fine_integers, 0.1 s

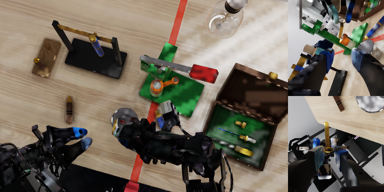R 184 50 140, 0 85 -52, -33 -49 -80, 14. L 162 118 126, 60 -80 2, -42 -34 -84, 26. Camera 135 -21 818, 21 6 -98, 27 -96 0
18380,5003,14036,-20952,3573,2029,1398,16236,11771,12614,-12305,17795,-22088,2578

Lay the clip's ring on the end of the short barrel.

18382,4983,14024,-20959,3579,2027,0,16705,10789,12703,-11831,17983,-22209,2536
